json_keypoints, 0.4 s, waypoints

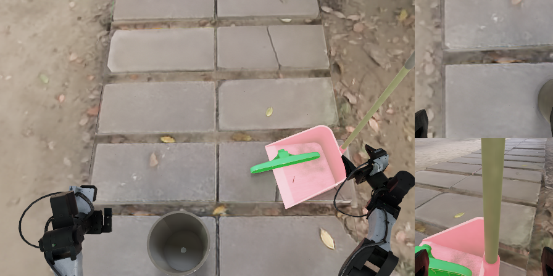R 506 -479 242, 90 42 -13, 43 -90 0, 90. L 278 355 321, 48 -1 -88, -1 -100 1, 98. Camera 1 -3 1420, 43 2 -90, 1 -100 -2
{"right": {"points": [398.2, -529.3, 258.3, 482.5, -429.0, 242.0, 529.2, -528.4, 242.4]}, "left": {"points": [219.6, 355.8, 426.2, 277.3, 295.6, 321.6, 277.9, 413.8, 320.8]}}

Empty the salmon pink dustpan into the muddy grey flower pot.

{"right": {"points": [452.4, -507.2, 254.5, 545.0, -421.6, 238.4, 578.4, -498.7, 239.7]}}
